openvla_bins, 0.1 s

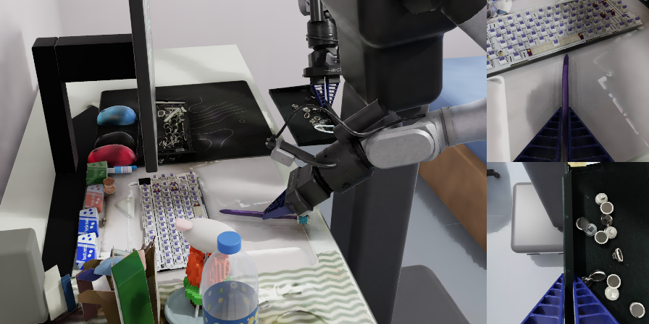R 225 -148 1561, 8 100 1, -98 8 -16, 12. L 44 102 1145, -77 47 43, 17 -49 85, 9. Camera 688, 0 -87 -50

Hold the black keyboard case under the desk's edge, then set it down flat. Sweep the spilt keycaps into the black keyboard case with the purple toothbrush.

120 127 127 128 129 128 0 127 129 128 128 128 128 0
